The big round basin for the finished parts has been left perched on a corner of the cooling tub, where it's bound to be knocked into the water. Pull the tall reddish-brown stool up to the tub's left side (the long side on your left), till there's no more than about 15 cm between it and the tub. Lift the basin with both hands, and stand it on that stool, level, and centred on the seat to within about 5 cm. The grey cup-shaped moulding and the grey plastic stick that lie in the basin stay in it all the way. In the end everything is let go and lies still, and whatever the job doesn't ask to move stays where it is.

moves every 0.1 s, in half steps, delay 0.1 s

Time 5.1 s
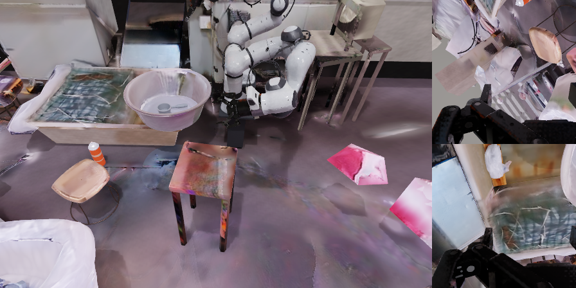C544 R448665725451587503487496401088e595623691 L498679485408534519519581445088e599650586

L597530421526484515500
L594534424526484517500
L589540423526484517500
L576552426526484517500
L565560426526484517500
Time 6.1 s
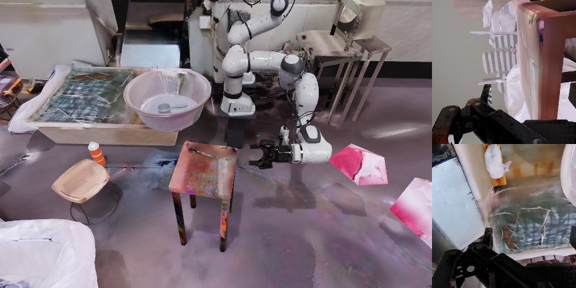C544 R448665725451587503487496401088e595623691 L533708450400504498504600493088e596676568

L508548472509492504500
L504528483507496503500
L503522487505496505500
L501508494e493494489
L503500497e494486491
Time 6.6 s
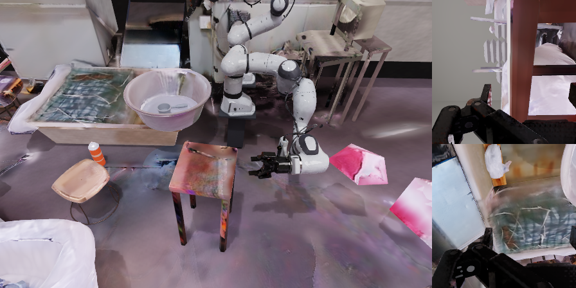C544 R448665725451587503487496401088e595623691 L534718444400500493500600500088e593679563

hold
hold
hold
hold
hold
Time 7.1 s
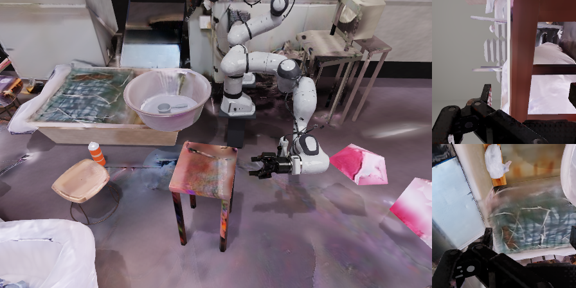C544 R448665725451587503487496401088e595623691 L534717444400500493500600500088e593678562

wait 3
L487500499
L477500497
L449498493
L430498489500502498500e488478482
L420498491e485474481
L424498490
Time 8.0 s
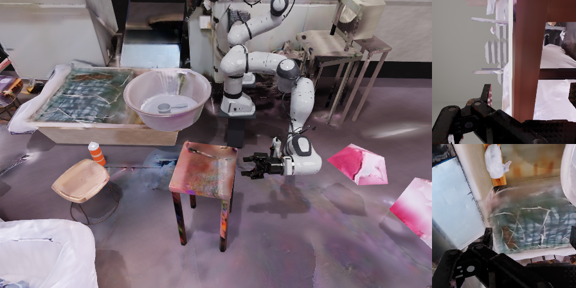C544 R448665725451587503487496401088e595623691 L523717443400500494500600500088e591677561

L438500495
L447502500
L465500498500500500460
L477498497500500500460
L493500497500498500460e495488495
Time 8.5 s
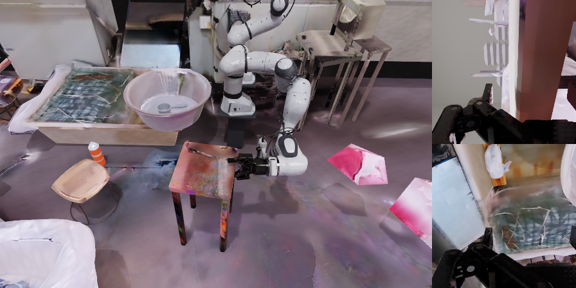C544 R448665725451587503487496401088e595623691 L509717442400500495500600500080e589674558

L500500500500498500460e498488498
L500502502500500498460
L498500500500500498460
L498502500500500500460
L498498500500500500463
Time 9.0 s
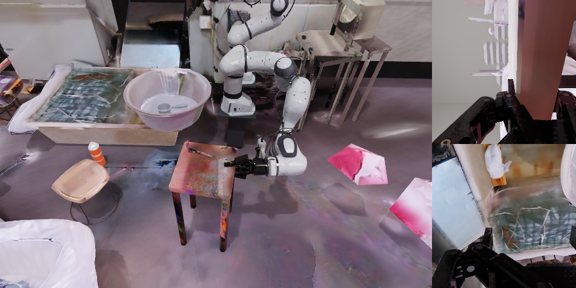C544 R448665725451587503487496401088e595623691 L509717442400500494500600500037e589672557

L498498500500500500463
L498498500500500500463
L498494500
L498490500500500502490
L500478500501500506490
L502468500500500508490
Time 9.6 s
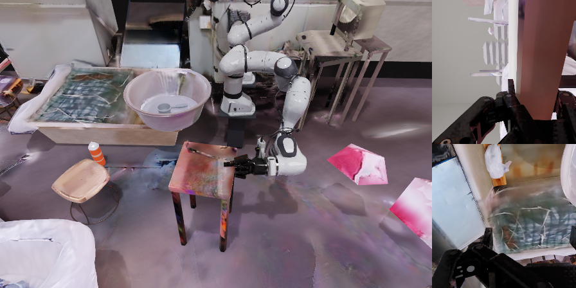C544 R448665725451587503487496401088e595623691 L509717442400500494500600500037e589672557

L502464500500500508490
L502464500500500508490
L504474501499500506490
L502476502499500506490e498490498
L502478500499500506490e498490498
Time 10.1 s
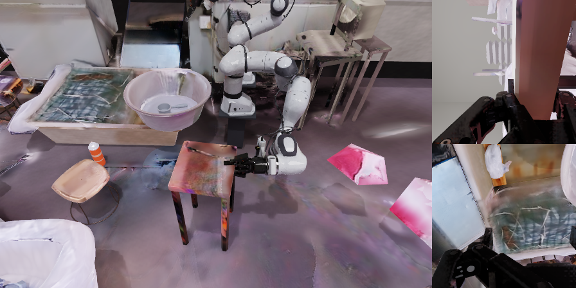C544 R448665725451587503487496401088e595623691 L508715442400498494498600500038e589672558

L502478500
L500480500
L502480500
L504484499
L502492500
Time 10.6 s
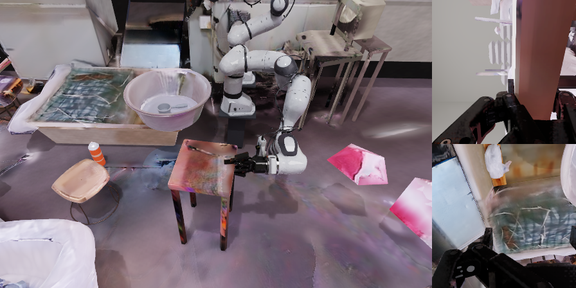C544 R448665725451587503487496401088e595623691 L509712442400497494497600500038e589670558

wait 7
L495500505
L490500508
L473500525
L462500533
L446500551
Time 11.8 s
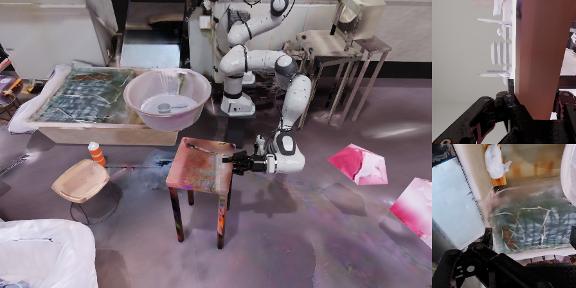C544 R448665725451587503487496401088e595623691 L505712445400495494495600500038e590670559

L437500559
L424500572500500498490
L414500581
L409500586
L407502586
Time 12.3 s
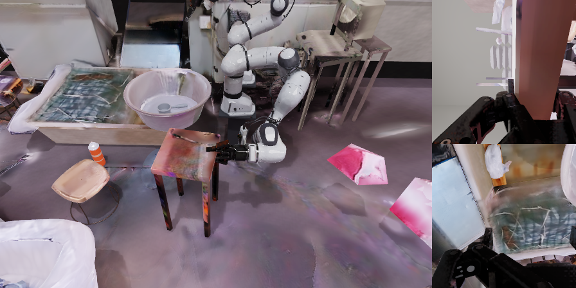C544 R448665725451587503487496401088e595623691 L486712461400496495496600500038e593665565

L409502588498500500490e515508523
L409500586e512514518
L410498584
L410500584
L409500586500500500490
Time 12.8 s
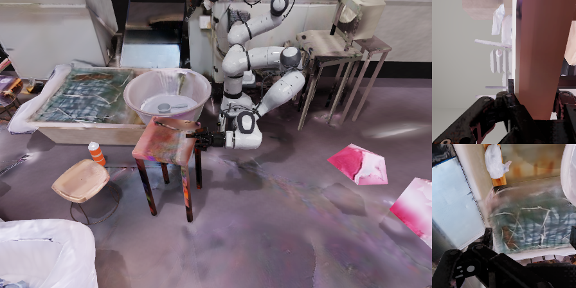C544 R448665725451587503487496401088e595623691 L462712483400496496496600500038e596666569

L409498586
L408500584
L409500580
L420498571
L430496563496500501490e481548471
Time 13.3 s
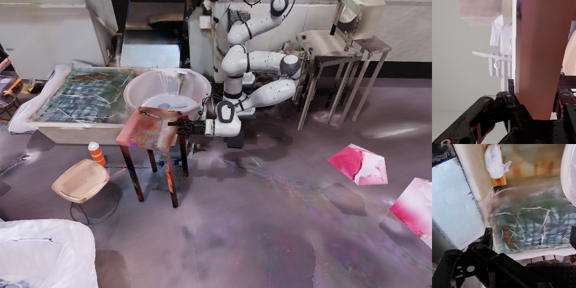C544 R448665725451587503487496401088e595623691 L439712505400496496496600502038e594675565

L447498549e482534475
L456496541
L471496527
L481498517
L495506507
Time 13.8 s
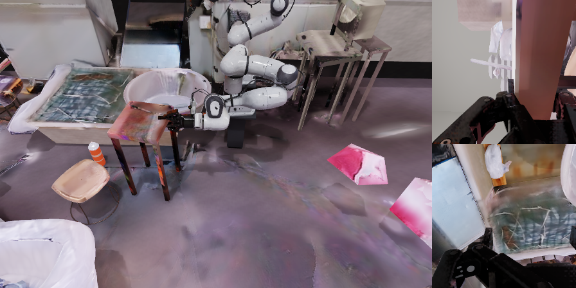C544 R448665725451587503487496401088e595623691 L427713515400496496496600501038e590684560

L499510506e497486495
L497512507e496480491
L497512505
L497510503
L499510504
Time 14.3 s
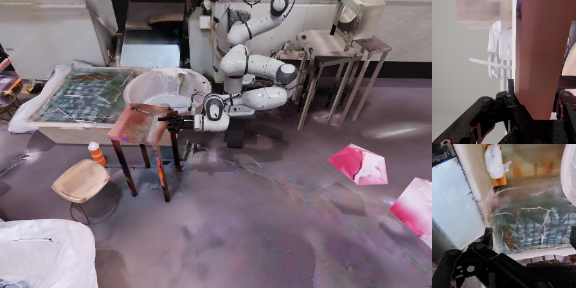C544 R448665725451587503487496401088e595623691 L427716515400497495497600501038e589683558

L499502506496502501540e497482495
L499502506496502501540e496474493
L497500505496502501540
L498510502497502497540
L499516506499502496532
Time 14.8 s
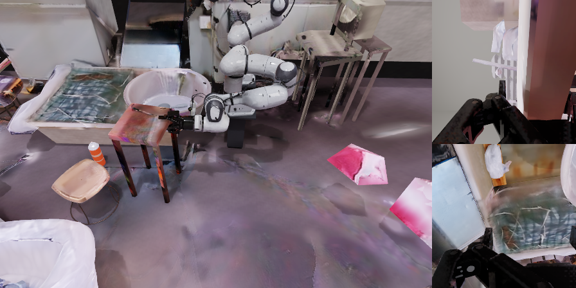C544 R448665725451587503487496401088e595623691 L427714515400494496494600501061e589680558

L499522506499502494522
L501514504497500497512
L500508502
L500504502
hold
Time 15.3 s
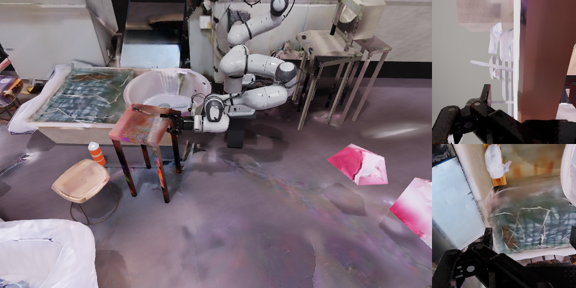C544 R448665725451587503487496401088e595623691 L427716516400496497496600500088e589680557

hold
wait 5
R497504497 L508500500502500498500
R495506495500498500500 L516500500
R487516487500494498500 L540500503501502494500
R480522482500492498500 L554498504500502492500e522410532
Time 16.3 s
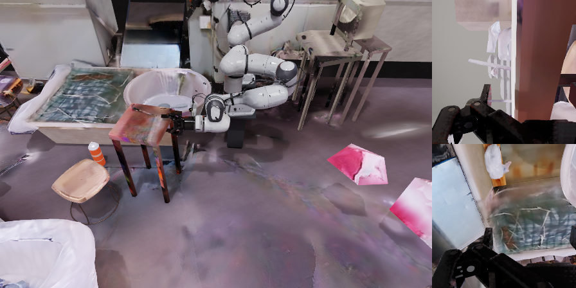C544 R447666724451587503488497401088e594622692 L429717515400497496497600500088e590677559

R470532474498490498500 L572500509499504486500e521382547
R464536469498488498500 L575496514497504484500
R458546460499484496500 L563496525493510477500
R454550457499482496500 L550494532490516474500
R451554454497480497500 L530494542486522464500
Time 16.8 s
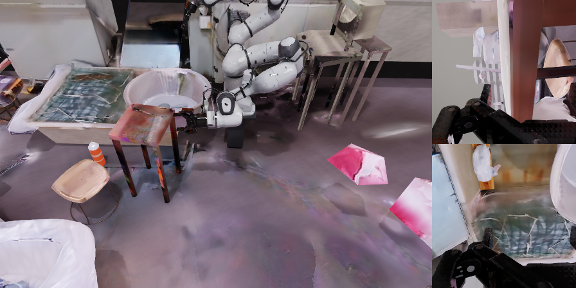C544 R440675716454589497499496400088e587615698 L446717518401512500512599495088e592651571

R451554456497480497500 L518490545483524461500
R449554456497480497500 L514490552483526459500
R449554454499482496500 L518492551483526459500
R449554454497482497500 L519492549483526459500
R449554454497480495500 L518492551480524457500
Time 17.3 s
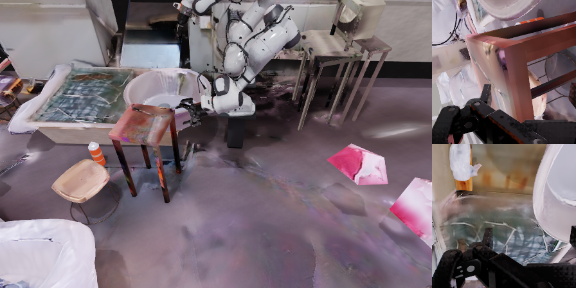C544 R428690704459591489516495401088e569603706 L450716530413546516541587472088e577619584

R449552456497480495500 L518494551480524457500
R450552458499482496500 L518496551480524457500
R454550459500486498500 L512502553483526459500
R459552462497486497500 L507508552482524457500
R462550466497488497500 L504516552480524457500
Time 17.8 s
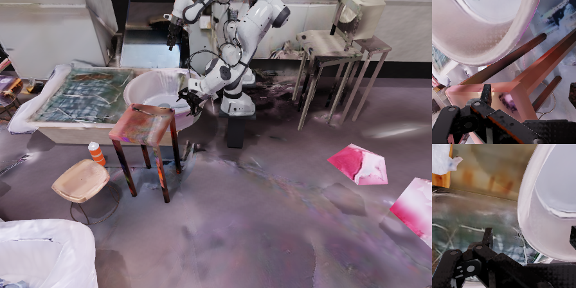C544 R416704693465592482531493405088e545596708 L453715542440577521559560446088e562604602

R462550469498490498500 L501516551480524457500
R467548471500492500500 L499518551480524457500
R469550472500492500500 L499518549480524457500
R470546474498494498500 L499518549480522457500
R470546476498494498500 L500518547480522457500
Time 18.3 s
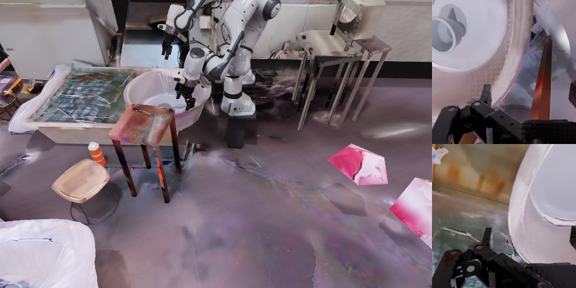C544 R409717686469593478539491408088e526595705 L453718556476596514559526424088e551599610

R473540479 L499522541481522461500
R476536483500496500500 L498526537482520465500
R482528485 L500528527488512474500
R485522487 L500528520492508481500
R490514492 L502522510496504491500
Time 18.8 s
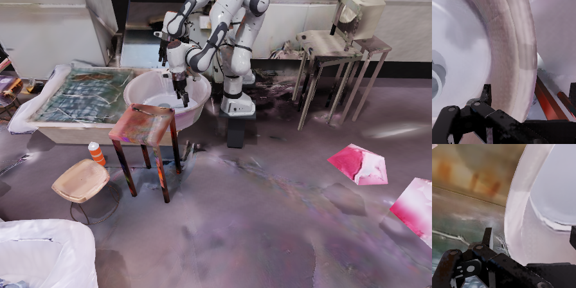C544 R403726681471593477542490410088e514598698 L453724565505600501549498413088e540596612

R492510493500498500500 L501520506
R495502497 L500510502
L502506502
hold
hold
